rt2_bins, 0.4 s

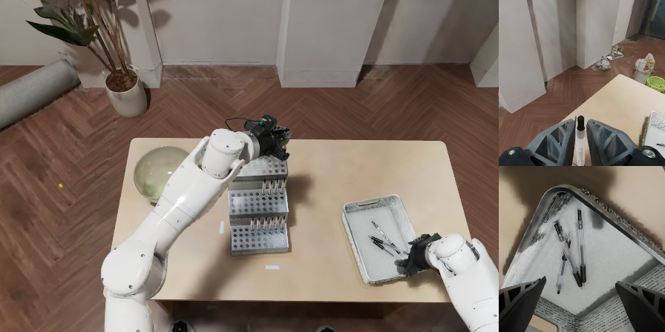R 481 -442 103, 33 16 -93, -74 66 -15, 69. L 701 -59 383, 61 -62 -49, -70 -71 3, 9. Camera 68 8 1300, 50 2 -87, 6 -100 0

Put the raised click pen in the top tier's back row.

0 129 127 123 113 145 133 47 133 130 128 130 126 129 255
